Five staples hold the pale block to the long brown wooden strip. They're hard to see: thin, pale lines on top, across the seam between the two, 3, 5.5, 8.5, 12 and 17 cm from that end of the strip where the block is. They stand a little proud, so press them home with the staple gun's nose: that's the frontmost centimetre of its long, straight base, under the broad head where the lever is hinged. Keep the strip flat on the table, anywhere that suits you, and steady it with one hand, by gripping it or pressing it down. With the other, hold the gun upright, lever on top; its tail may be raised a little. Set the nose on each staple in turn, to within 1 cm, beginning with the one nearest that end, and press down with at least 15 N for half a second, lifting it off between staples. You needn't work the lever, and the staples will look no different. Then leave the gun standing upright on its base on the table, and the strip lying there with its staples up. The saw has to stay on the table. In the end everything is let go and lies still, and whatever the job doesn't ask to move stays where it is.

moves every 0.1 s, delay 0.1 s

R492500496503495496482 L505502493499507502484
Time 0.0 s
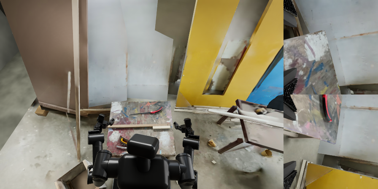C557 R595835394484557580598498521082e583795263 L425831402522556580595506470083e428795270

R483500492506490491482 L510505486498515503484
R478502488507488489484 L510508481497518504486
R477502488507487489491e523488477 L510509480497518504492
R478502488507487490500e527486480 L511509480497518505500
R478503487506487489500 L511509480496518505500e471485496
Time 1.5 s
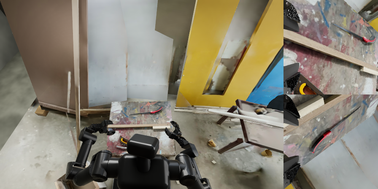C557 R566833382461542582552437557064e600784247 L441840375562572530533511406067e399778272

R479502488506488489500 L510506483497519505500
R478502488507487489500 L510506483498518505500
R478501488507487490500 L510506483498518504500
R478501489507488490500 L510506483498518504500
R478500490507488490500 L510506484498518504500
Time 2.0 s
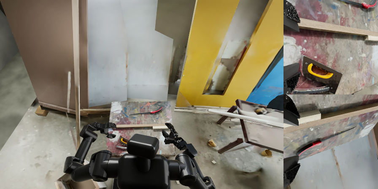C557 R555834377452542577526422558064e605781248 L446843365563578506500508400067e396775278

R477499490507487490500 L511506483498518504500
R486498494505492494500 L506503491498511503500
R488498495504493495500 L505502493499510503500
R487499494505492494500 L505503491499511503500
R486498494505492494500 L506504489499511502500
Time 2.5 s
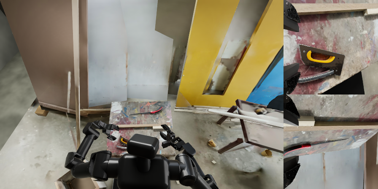C557 R547835373446542573504415553064e608779250 L450845359558581489475504403067e396775284

R491498496503496497500 L503502495499506501500
R493498497502497497500 L503502496499505501500
R493499497502496497500 L503502496500506502500
R492499496502495497500 L504502495500507502500
R492499497503495496500 L504502495499506501500
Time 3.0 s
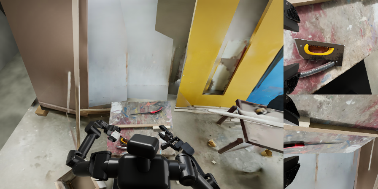C557 R543834371443543570494413549064e610779251 L452847355553582480463502407067e397775287

R492499497503496496500 L504502495499506501500e497495508
R492498497503496497500 L504502495499506501500e495493508
R495498498502497499500 L501500497500504501500
R498499500
hold
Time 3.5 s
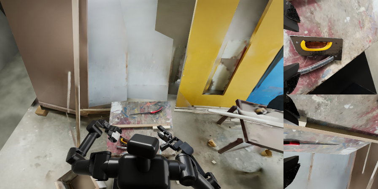C557 R540834370441543568487411545064e610778253 L453847353550583475456500410067e396774290

hold
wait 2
L510511497
L519520495
L521523492
L514516494
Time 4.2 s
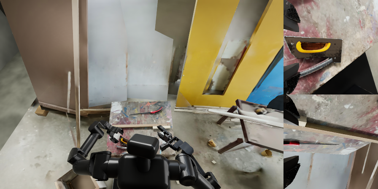C557 R540834370441543568487411544064e611778253 L457852352550583476455501410067e398775290

L510514495
L509513496
L508512495
L505509497
L504508497
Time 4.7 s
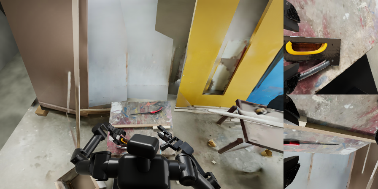C557 R540834370441543568487411544064e611778253 L462858350550583475455500410067e401778290

L504507497
L504507497
L504508497
L504508497
L503506497
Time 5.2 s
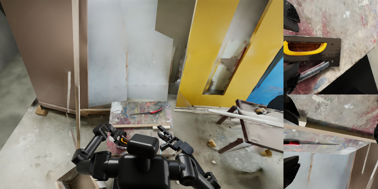C557 R540834370441543568487411544064e611778253 L464861349550583475456500410067e402780290

L502503499
hold
hold
hold
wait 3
L499500499500500500460
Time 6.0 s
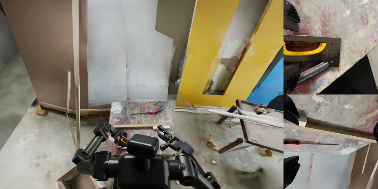C557 R540834370441543568487411544064e611778253 L465862348550583475456500410067e403780290

L499500499500500500460
L500500500500500500460
L500500500500500500460
L500500500500500500460
L500500500500500500460
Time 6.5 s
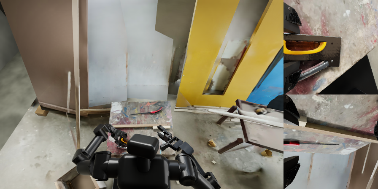C557 R540834370441543568487411544064e611778253 L464862348550583475455500410057e403780289

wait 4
R499498494501500499500 L500485500
R499497489503499498500 L501470501
R499498490503499498500 L503473503
R500499490503499498500 L513479507498496498490
R499497487504499498500 L521481509495492497490
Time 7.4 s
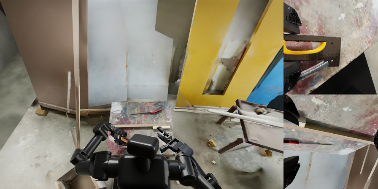C557 R539833367441542569484410541064e611777250 L465855349550583475457499410057e401779289

R498497485504498498500 L533482516495489495490
R498497486503498498500 L535486520494488496490
R500498490502499499500 L529491515495491496490
R500498490503499499500 L530491515495492496490
R500498489504499498500 L532491517494489496490
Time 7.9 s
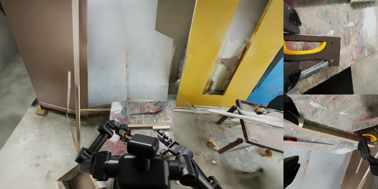C557 R538832361440540570480408535064e612774246 L478850354558578476474490404057e408783292

R499498490503499499500 L529490515496492496490e513505513
R498499490502499499500 L528491515495491496490e514504514
R498499491503499498500 L531491517493489496490
R498499492 L530491515495492496490
R492503502 L530490515495492496490
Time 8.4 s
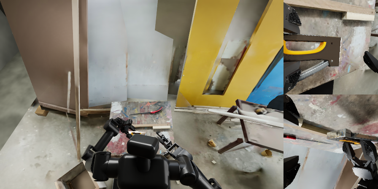C557 R537832357440538571477407530064e612772243 L492848361565573479491480403057e417787297

R486506510501500499500 L532491517494489496490
R487505512 L529490514495491496490
R486507515 L522492510497494497490
R485510518 L516493509498495498490
R484509517 L514493508498496498490
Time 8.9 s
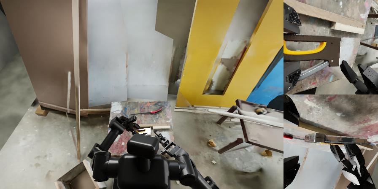C557 R532835362440538571476407529064e608777246 L503846366570569483505471404057e426790301

R491505509 L509494506
R492504508 L504495504
R492505508 L502496503
R491504509 L502496503
R493504507 L502495503
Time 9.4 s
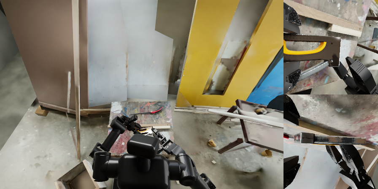C557 R527838367440537571476407529064e604783251 L506845367571568483507469405057e428790301

R494503506 L502495502
R495503505 L502496501
R495502505 L502498500
R494503505 L501498500
R495502504
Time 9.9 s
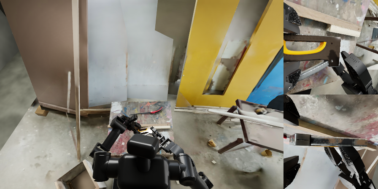C557 R525839370440537571476407529064e602785254 L506845367572568484507470405057e429790302

R498501502
hold
hold
hold
R499500500500500500460
R499500500500500500460
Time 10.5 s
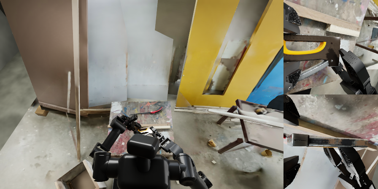C557 R524839371440537571476407529062e601786255 L506844367572568484507470405057e429790302

R500500500500500500460
R500500500500500500460
R500500500500500500471
R500500500500500500477
R500500500500500500477
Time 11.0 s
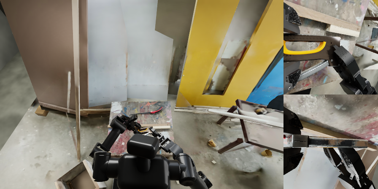C557 R524839371440537571476407529023e601786255 L506844367572567484507470405057e429790302

R500500500500500500477
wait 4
L501501500500500500514
L500501500500500500510
L500500500500500500509
R498495501
R498495501
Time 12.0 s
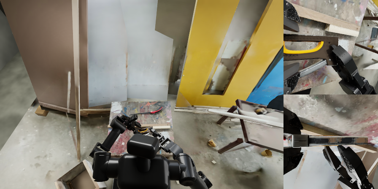C557 R524841371441539571475408529022e601786255 L507844367572567484506470405066e429790302

R499496501
hold
L492495501
L486488502
R502500501499501501490 L478481506
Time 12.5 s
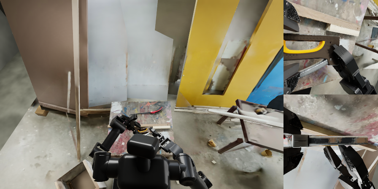C557 R524840371440538571476407529022e601786255 L505843367572567483506469405066e428790302

R504500502497501501490 L475478507
R512502506491502503490 L480486509503499500500
R518502509485503504490 L488495510504499500500
R523501514484505504490 L493502508504500500500
R523500514485505504490 L492504508504499500500
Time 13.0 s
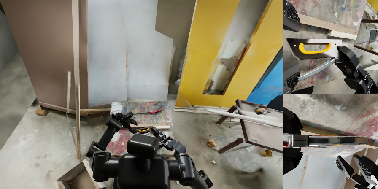C557 R529840373440545566483412545022e603785257 L497836371572568486507473404066e422788302

R522501512484504504490 L492505508504499500500
R523502512484504504490 L493505507504499500500
R523501513484505504490 L493505507504499500500
R524502513484505504490 L493505508504499500500
R523501513484504504490 L492506508504499501500
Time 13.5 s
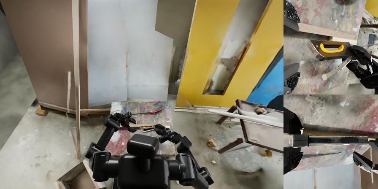C557 R539841377440557556497428570022e605785263 L494838376573568492508481402066e421788301

R524501514484504504490 L492505508504499501500
R524501514484505504490 L492505508504499500500
R524501514484505504490 L492506508504499500500
R523501513483505504490 L492506507504499500500
R523500513483505504490 L493505507504499500500
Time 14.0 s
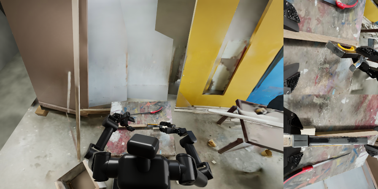C557 R549842381437566542509453588022e606785271 L491840381573569498509488401066e420787301

R523500514484505505490 L492505508504499500500
R522500514484504505490 L493505508504499500500
R514500509490503503490 L495504504
R512499508492503502490 L496504503502499501500
R511501505489502503490 L495504504
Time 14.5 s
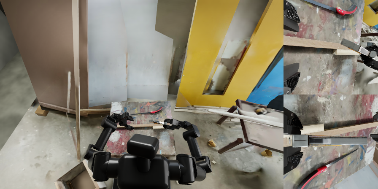C557 R559842386434569530518476595022e606784282 L488842384573568504510494401066e420787300

R513500508490503503490 L494504504502499500500
R507499506495502502490 L496502503
R506501503495501502490 L497501502502500500500
R506500502494501502490 L498502502
R507500504494501502490 L497503503
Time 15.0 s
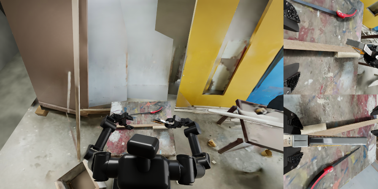C557 R563843388432570523522490597022e605783288 L487842386573568506511498401066e420787300

R506500504494501502490 L497502503501499500500
R506500504494501502490 L498501504
R506499503494501502490 L498501503502499500500
R504500502496501501490 L498501501
hold
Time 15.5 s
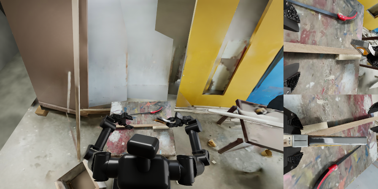C557 R566843390431570518525499597022e605781293 L486843387573568508512500401066e419787300

hold
hold
hold
R499502498 L498507500500500500460
R499504498500501501490 L497512500500500500460
R499506497 L497515500500500500460
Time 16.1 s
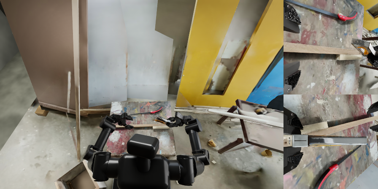C557 R566843390430570518525500597022e605781293 L485845387573568509512500401052e419787299

R500507496500502502490 L499514500500501500460
R501507497 L498515500499501500470
R501507497500502502490 L498514501500500500482
R501508498 L499513501
R501509498 L501513500
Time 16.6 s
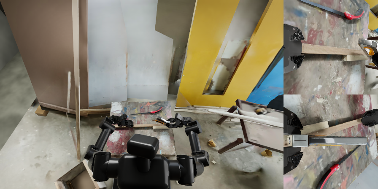C557 R566846389429568521528500596022e604782292 L483852387573568509511500401000e420788300

R501509498 L500513497499500501500
R500507499 L499510495498500501500
R500505500 L499508495
R501505499 L500506496
R503508496499500499490 L500505496
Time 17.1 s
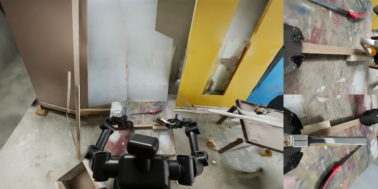C557 R566848389429567521528500596022e603783292 L483856387572569508511500401000e421788300

R503508495 L500505496
R504510494497501498490 L500505496
R505513492497501498490 L500505496
R505513492497501498490 L500505496
R505513492497501498490 L500505496
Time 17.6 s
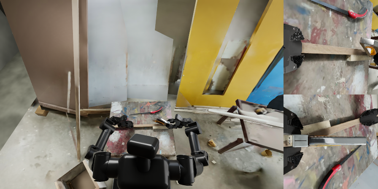C557 R566848389429567521528500596022e603783292 L483856387572568508511500401000e421788300

R505513492497501498490 L500505496
R505513492497501498490 L500505496
R505513492497501498490 L500505496
R505513492497501498490 L500505496
R505513492497501498490 L500505496
R505513492497501498490 L500505496
R505513492497501498490 L500505496
R505513492497501498490 L500505496
R505513492497501498490 L500505496
R505513492497501498490 L500505496
R505513492497501498490 L500505496
R505513492497501498490 L500505496
R502498495498500499490 L500505496
R500482499500499501490 L500505496
R489485499 L500505496
R480493502501500500490 L500505496
R477504496 L500505496
R485503496 L500505496
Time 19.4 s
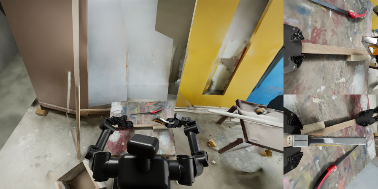C557 R562845389429567521528500596022e603783291 L483856387572568508512500401000e421788300

R496506498 L500505496
R500510499 L500505496
R500509498 L500505496
R501507499500501499490 L500505496
R502506499 L500505496
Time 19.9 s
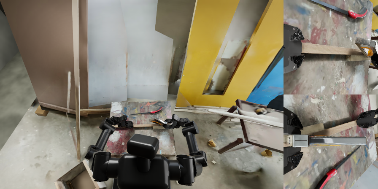C557 R559848388429567520528501596022e601784291 L483856387572568508512500401000e421788300

R501505497 L500505496
R502507495498500499490 L500505496
R503509494 L500505496
R504511492497500499490 L500505496
R505513491497501499490 L500505496
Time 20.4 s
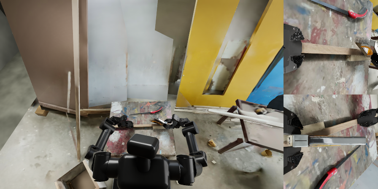C557 R559848388429567521528500596022e601784291 L483856387572568508512500401000e421788300

R505512492497501498490 L500505496
R505512492497501498490 L500505496
R505512492497500498490 L500505496
R505512492497500498490 L500505496
R505512492497500498490 L500505496
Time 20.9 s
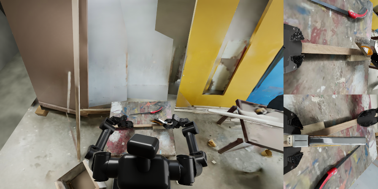C557 R559848388429567521528500596022e601784291 L483856387572568508512500401000e421788300

R505512492497501498490 L500505496
R505512492497501498490 L500505496
R505512492497501498490 L500505496
R505512492497500498490 L500505496
R505512491497500498490 L500505496
R505512492497500498490 L500505496
R505512492497501498490 L500505496
R505512492497501498490 L500505496
R505512492497500498490 L499507495
